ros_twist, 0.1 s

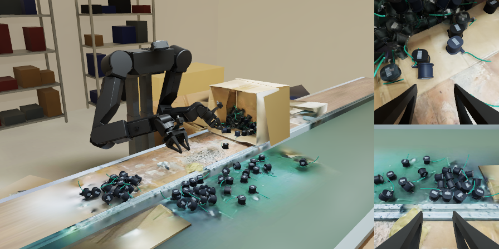R 466 -165 126, 85 0 -53, 0 -100 1, 41. L 266 276 68, 34 64 -69, 88 -48 0, 51. Camera 1408 -997 700, -70 63 -34, 67 74 0

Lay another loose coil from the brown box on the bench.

right_twist: {linear: {x: 0.000, y: 0.000, z: 0.000}, angular: {x: 0.00, y: 0.00, z: 0.00}}
right_gripper: {position: 0.042}
left_twist: {linear: {x: -0.022, y: 0.017, z: 0.000}, angular: {x: 0.02, y: 0.04, z: 0.07}}
left_gripper: {position: 0.053}
